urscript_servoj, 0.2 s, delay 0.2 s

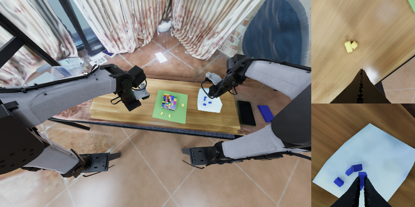R joints -14 101 69 -54 -5 -42, 324 -375 50, 9 6 -99, 47 -88 -1, 8. L joints -41 110 82 -62 1 16, 266 81 57, -2 -1 -100, -84 -54 2, 0. Camera 60 -23 555, 40 -4 -92, -5 -100 2
servoj([-0.2406, 1.7711, 1.2121, -0.9339, -0.0828, -0.7328]) # right
rq_move(233) # right
servoj([-0.7086, 1.9140, 1.4266, -1.0860, 0.0155, 0.2861]) # left
rq_move(255) # left

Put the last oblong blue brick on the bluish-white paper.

servoj([-0.2990, 1.7491, 1.1939, -0.9153, -0.1088, -0.8191]) # right
rq_move(238) # right
servoj([-0.7299, 1.9537, 1.4486, -1.0609, -0.0047, 0.2962]) # left
